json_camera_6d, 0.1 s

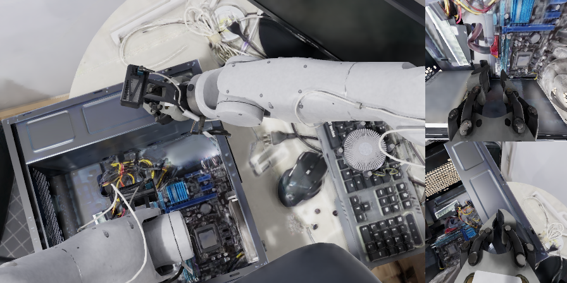R -128 -74 1115, -73 3 68, 17 -96 22, 0. L -94 199 1148, -4 17 98, 95 -30 9, 18. Camera 1277, 0 -22 -97
{"right": {"position": [-0.128, -0.074, 1.115], "rotation": [-0.660, -0.275, -0.699, 0.165, -0.961, 0.222], "gripper": 0.000}, "left": {"position": [-0.094, 0.199, 1.148], "rotation": [-0.315, -0.937, 0.152, 0.948, -0.304, 0.089], "gripper": 0.018}}

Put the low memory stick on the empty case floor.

{"right": {"position": [-0.128, -0.074, 1.115], "rotation": [-0.660, -0.275, -0.699, 0.164, -0.961, 0.222], "gripper": 0.000}, "left": {"position": [-0.073, 0.212, 1.166], "rotation": [-0.307, -0.938, 0.163, 0.951, -0.300, 0.069], "gripper": 0.019}}
